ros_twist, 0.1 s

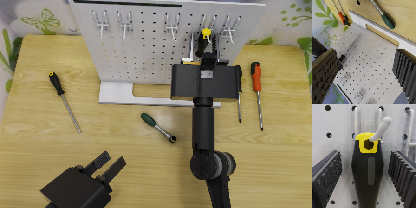R 680 -233 247, 99 -7 14, -7 -100 1, 47. L 418 -14 163, 65 -63 -43, 26 72 -65, 53. Camera 399 -104 669, 29 -3 -96, -3 -100 2

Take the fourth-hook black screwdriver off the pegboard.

right_twist: {linear: {x: 0.000, y: -0.017, z: 0.003}, angular: {x: 0.00, y: 0.00, z: 0.00}}
right_gripper: {position: 0.027}
left_twist: {linear: {x: 0.000, y: 0.000, z: 0.000}, angular: {x: 0.00, y: 0.00, z: 0.00}}
left_gripper: {position: 0.054}
